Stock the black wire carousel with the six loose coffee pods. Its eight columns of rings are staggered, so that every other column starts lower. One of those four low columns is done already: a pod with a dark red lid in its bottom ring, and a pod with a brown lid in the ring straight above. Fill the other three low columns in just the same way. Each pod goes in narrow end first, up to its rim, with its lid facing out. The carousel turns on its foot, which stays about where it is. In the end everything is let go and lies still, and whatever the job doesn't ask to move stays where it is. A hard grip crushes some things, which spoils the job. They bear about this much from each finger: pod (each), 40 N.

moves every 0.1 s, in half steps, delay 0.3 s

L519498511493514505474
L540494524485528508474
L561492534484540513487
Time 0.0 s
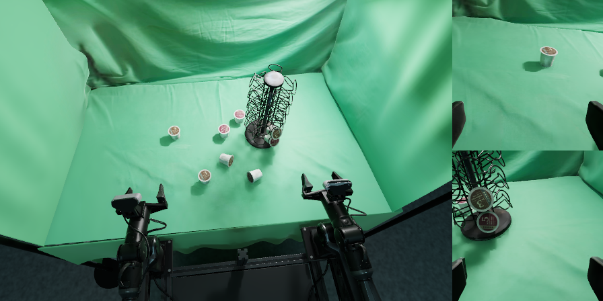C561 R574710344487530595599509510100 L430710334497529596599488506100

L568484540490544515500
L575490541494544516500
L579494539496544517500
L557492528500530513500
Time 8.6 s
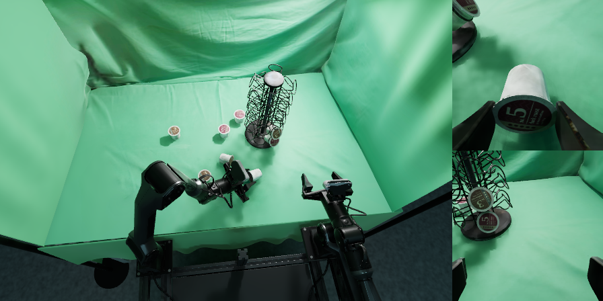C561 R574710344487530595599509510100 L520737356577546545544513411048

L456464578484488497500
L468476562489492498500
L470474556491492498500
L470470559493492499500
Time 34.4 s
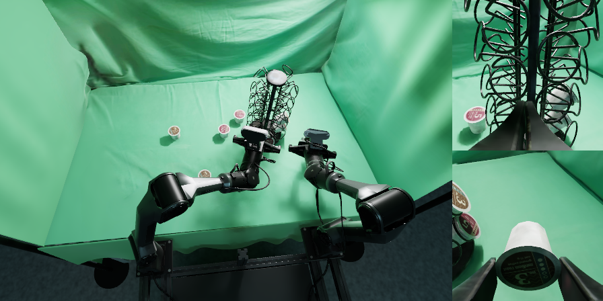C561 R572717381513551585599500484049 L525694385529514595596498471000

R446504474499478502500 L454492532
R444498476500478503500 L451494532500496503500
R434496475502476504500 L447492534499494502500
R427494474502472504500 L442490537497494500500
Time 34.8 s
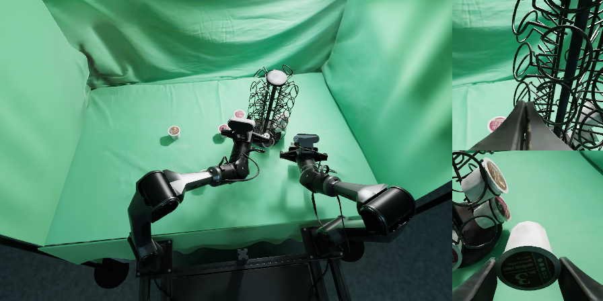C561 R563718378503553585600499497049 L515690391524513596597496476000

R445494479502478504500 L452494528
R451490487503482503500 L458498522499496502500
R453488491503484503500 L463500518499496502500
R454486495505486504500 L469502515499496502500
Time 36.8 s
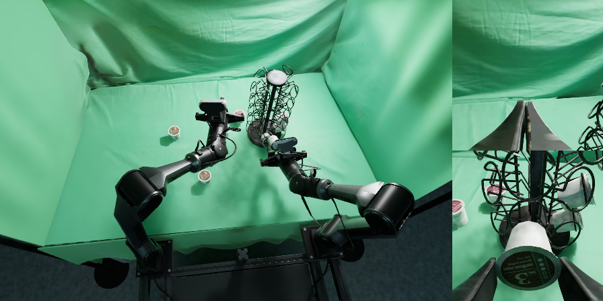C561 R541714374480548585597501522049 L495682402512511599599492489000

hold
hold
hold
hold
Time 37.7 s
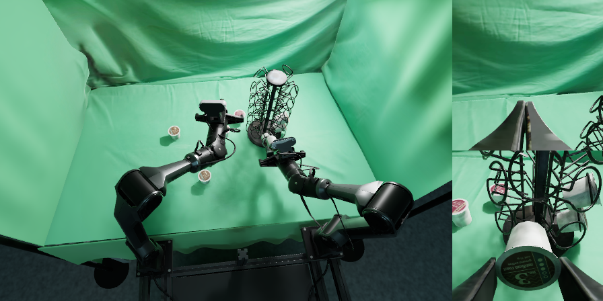C561 R540714375479548585597501523049 L494683402513512598599492488000

R508502518498506499500
R507502517498506499500
R505504515
R506506518498506499500
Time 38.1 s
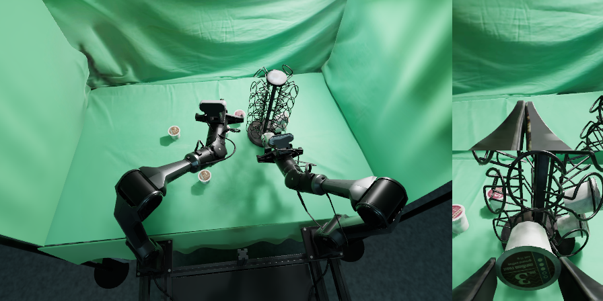C561 R539714379481549585598501520049 L494683402513512598599492488000

R506506518498506499500
R506506518498506499500
R506504518500506500500
R507504514
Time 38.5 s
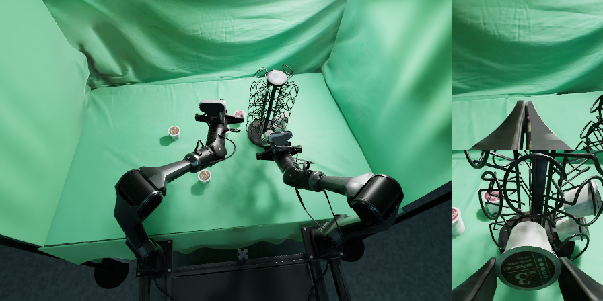C561 R539715381483549585598501519049 L494683402513512598599492488000

R508500507
R509498505
R509496505
R507496504
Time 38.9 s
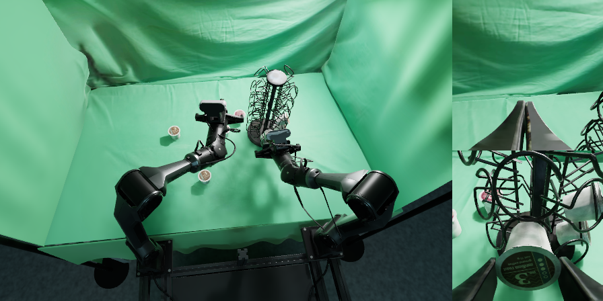C561 R539716383484550585598501518049 L494683402513512598599492488000

R507496504
R507498504
R506498502
R503496503
hold
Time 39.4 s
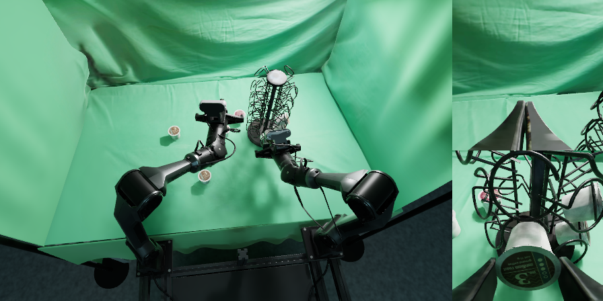C561 R539716383485550585598501517049 L494683402513512598599492488000

hold
hold
R499502510500502500500
R498504517498504499500
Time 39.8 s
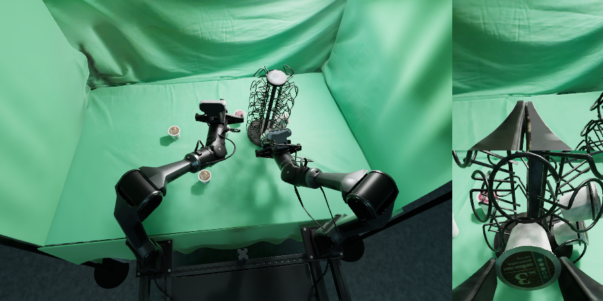C561 R539716383485550585599501517049 L494683402513512598599492488000

R497506521
R498508514
R498508514
R497508513498502499500
R497508516
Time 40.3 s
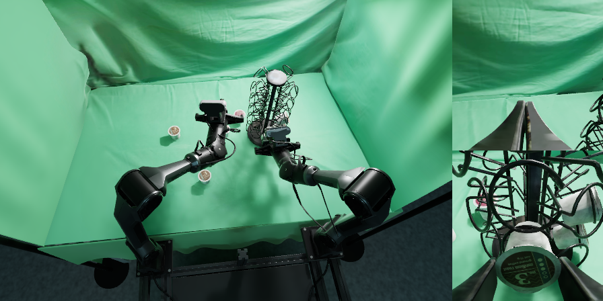C561 R539716386487550586599501515049 L494683402513512598599492488000

R496508517
R498506511
R496504505
R497502500
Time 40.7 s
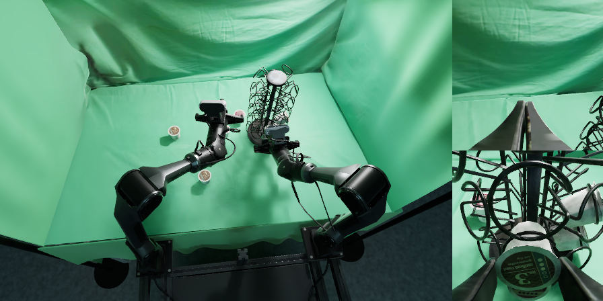C561 R539717389488550586599500513049 L494683402513512598599492488000

hold
hold
hold
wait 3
R498502499498500499525
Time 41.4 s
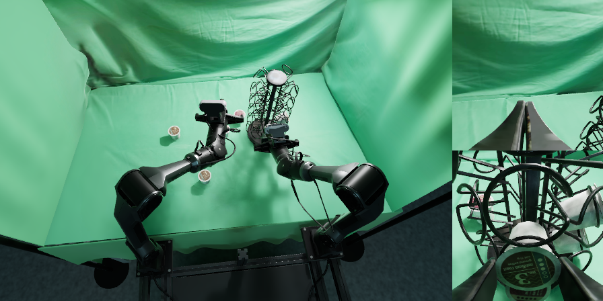C561 R539718389488550586599500513049 L494683402513512598599492488000

R498502499498500499525
R498502499498500499515
R500504497
R500504497
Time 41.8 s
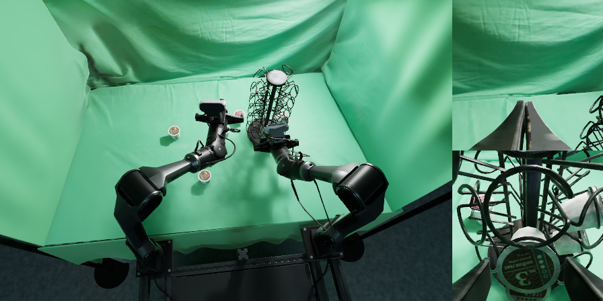C561 R539717390488550586599500514072 L494683402513512598599492488000

R497504497
R498502499
hold
hold
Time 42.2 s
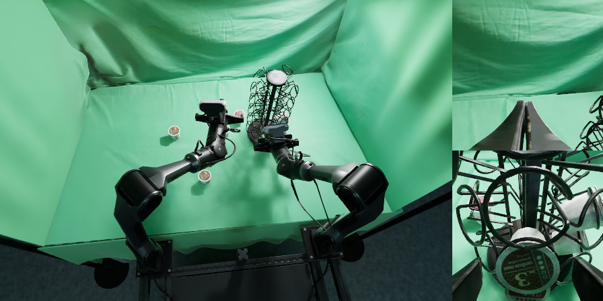C561 R539718389489550586599500513073 L494683402513512598599492488000

hold
hold
R499498492 L511518515493512499540
R499496483502498501500 L522536530484526500540
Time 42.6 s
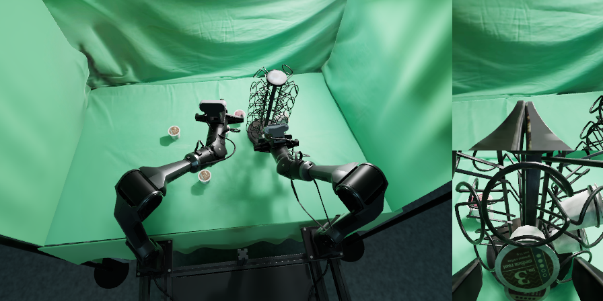C561 R539718389489551585599499513073 L494683402513512598599492488000

R501492477 L531552535476536500540
R505488473503496503500 L532556536470540501540
R509486468503496503500 L532554530466540503528
R510486464503496503500 L529552525465538504511
R509482465507494501500 L524552518465536507500
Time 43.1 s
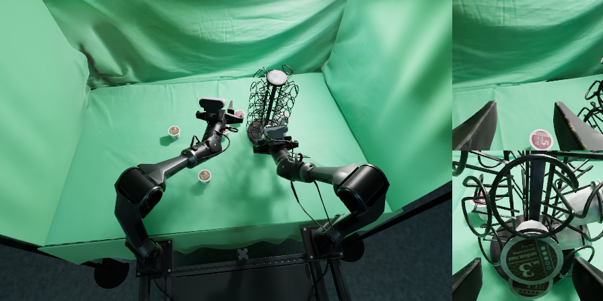C561 R538718387487551585599500515073 L497691407528524593596490474063

R511480469511494502500 L519552511464532508500
R513476482516496503500 L513552506463528513500
R510470495521498503500 L510550504460526516500
R507466504523500504500 L503550500459522520500
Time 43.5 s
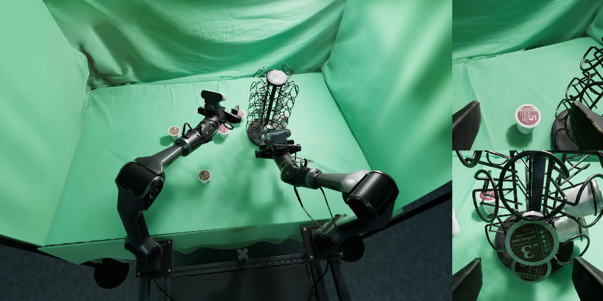C561 R539716381484550585598500518073 L500701410544543579589485458074

R506466505524500502500 L497550495459518523500
R506466505523500504500 L492550491459514526500
R506468505523498504500 L491550489461510527500
R505470504523498504500 L488548487461506530500
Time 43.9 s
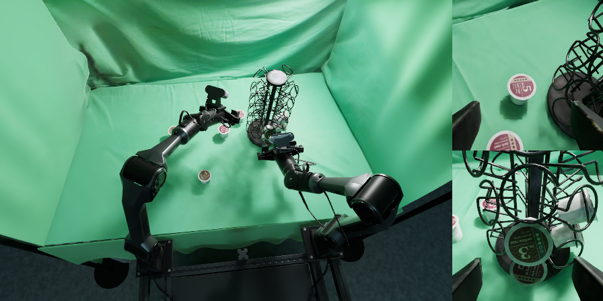C561 R540712381483541590598500519073 L500710411548565560585484449074

R505472504523496504500 L485546484464502532500
R505474504523496504500 L483542483467500532500
R505480504519498503500 L487534481472498529500
R506482502516498503500 L494526482478500523500
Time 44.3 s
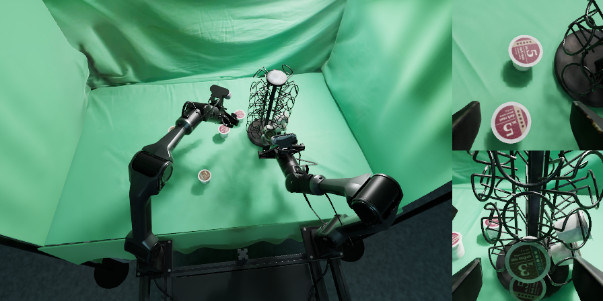C561 R540708382481530593598500521074 L497719409537583541585487449074

R504488501511500502500 L500514487487500515500
R504492501509500502500 L502508489490500512500
R503492503507500501500 L504506490491500511500
R500492503507498501500 L504508490491500511500
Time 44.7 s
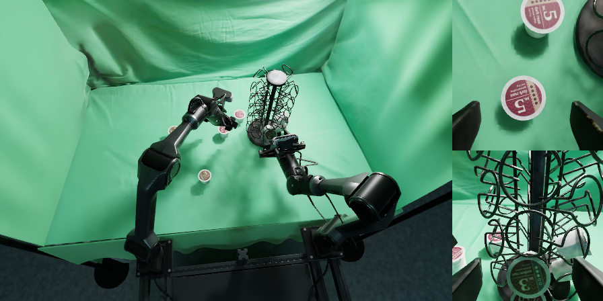C561 R540705383479522595598499522074 L494725406523593529587493452074

R502490504510498501500 L502510489491500513500
R502490504510498501500 L502510489491498513500
R502490504509498502500 L504508490492498512500
R504494501506500502500 L507502492495500506500
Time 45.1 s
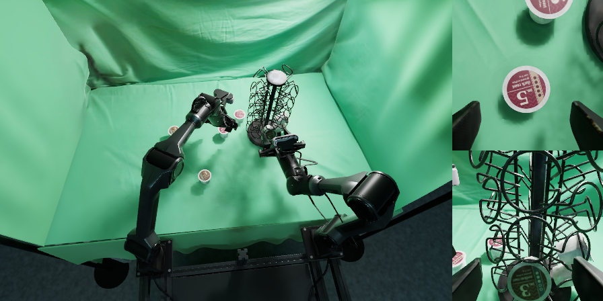C561 R540704383478519596597499523074 L493727405517596524588496453074

R506496500 L507498495
R506498500 L510496498
R506498500 L510494498
R504498498 L510494498
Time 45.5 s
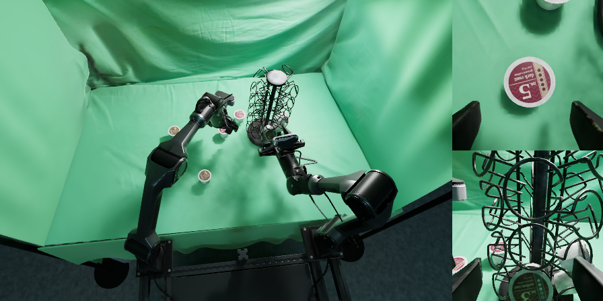C561 R539703384477516596597500523074 L492728404511597520589500454074

R504500498 L510494498
L510494498
L507496498
hold
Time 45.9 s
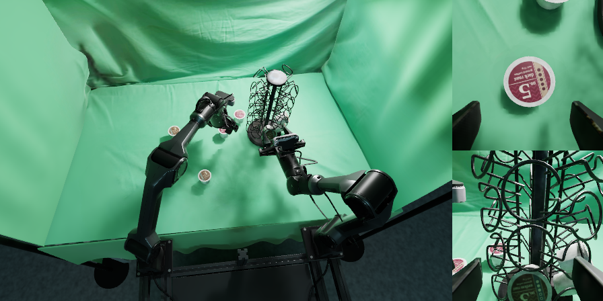C561 R540702384477516596597500523074 L493728404511597521589500454074

hold
hold
R500500500500500500495 L503514508
R500500500500500500495 L507524517504500498500
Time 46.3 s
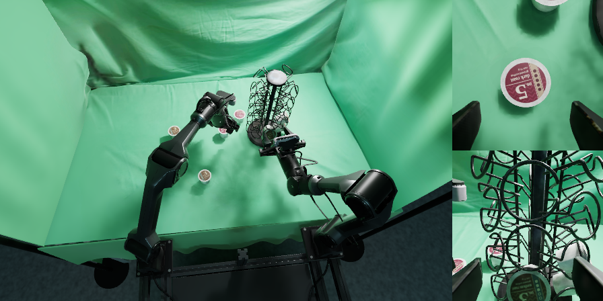C561 R540703384477515596597500523074 L493728404511597521589500454074

R500500500500500500492 L508530518
R500500500501500498492 L507526519
R500500500501500498492 L505520515504500498500
R500500500500500500492 L504516514
R500500500500500500492 L504512514501500498500
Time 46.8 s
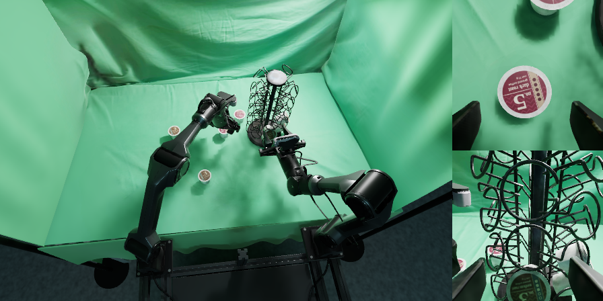C561 R540703384477515596597500523064 L495732406512597521588500453074

R500500500498498499492 L502514513
R500500500498498499492 L501516511
R498500499498500499492 L499514510497500500500
R498500499499500502492 L498508509
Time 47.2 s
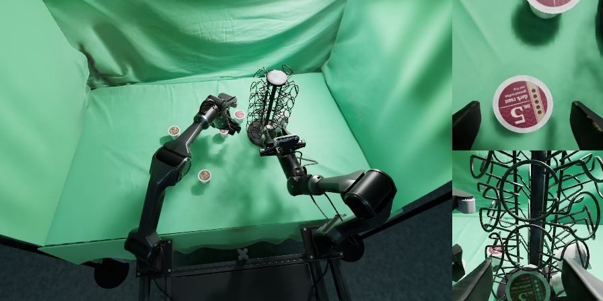C561 R540702384477515596597499523053 L496735407512597522588500453074

R498500499499500502492 L496504505
R500500500499500502492 L495500503
R498498499500500500492 L495498503
R498498499500500500492 L495500503
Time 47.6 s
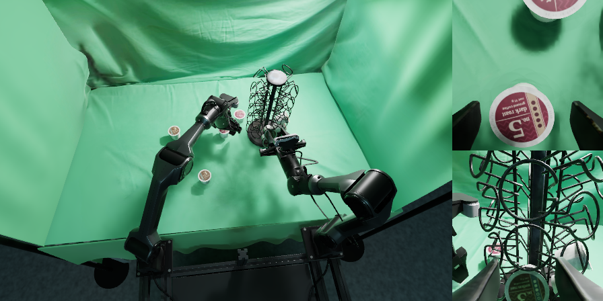C561 R540703384477515596597499523042 L496737408511597521588500453074

R500496500502500501492 L495500503
R500498500502500501492 L495500503
R500498500500500500492 L496500502
R500498500500500500492
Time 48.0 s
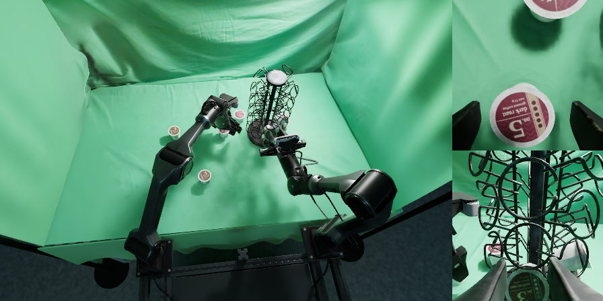C561 R540703384477516596597499523030 L496737408511597521588500453074

R500498500500500500492
R500500500500500500492
R500500500500500500492
R500500500500500500493
